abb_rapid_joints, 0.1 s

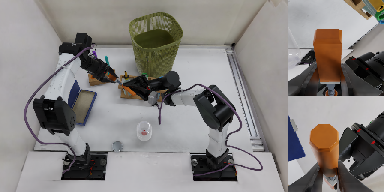R joints 38 111 60 77 -72 -49, 273 102 254, -36 92 14, 32 -2 95, 15. L joints -6 99 101 -76 30 -56, 330 162 240, 17 -52 -84, 67 -56 49, 20. Camera -167 14 940, 50 1 -87, 0 -100 -1
T_ROB_R: MoveAbsJ [37.9,110.7,60.0,76.9,-71.5,-48.5], vmax, fine, tool0;
T_ROB_R: g_MoveTo 14.6;
T_ROB_L: MoveAbsJ [-5.7,99.2,101.4,-76.3,30.1,-55.6], vmax, fine, tool0;
T_ROB_L: g_MoveTo 19.7;

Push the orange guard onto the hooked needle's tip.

T_ROB_R: MoveAbsJ [37.7,110.6,60.5,77.2,-70.0,-48.9], vmax, fine, tool0;
T_ROB_R: g_MoveTo 0.0;
T_ROB_L: MoveAbsJ [-7.5,97.4,101.8,-77.9,31.9,-57.0], vmax, fine, tool0;
T_ROB_L: g_MoveTo 0.0;
